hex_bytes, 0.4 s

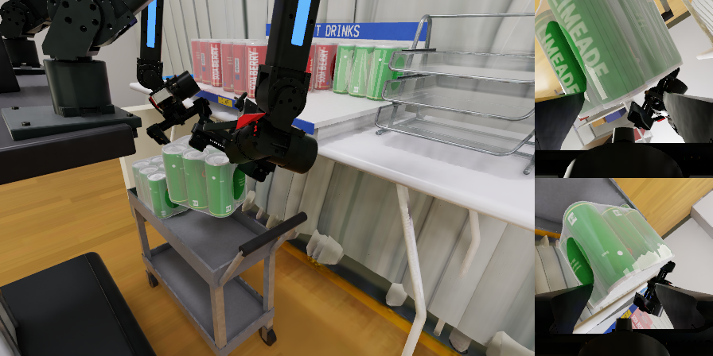R -90 231 557, -48 48 74, -82 -55 -17, 86. L -185 231 675, 49 37 -79, 83 -46 30, 86. Camera 205, 1 45 89, 100 -2 0

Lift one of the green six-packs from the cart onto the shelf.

6F69327437D37F783800068D92D7BE7E27E0842000
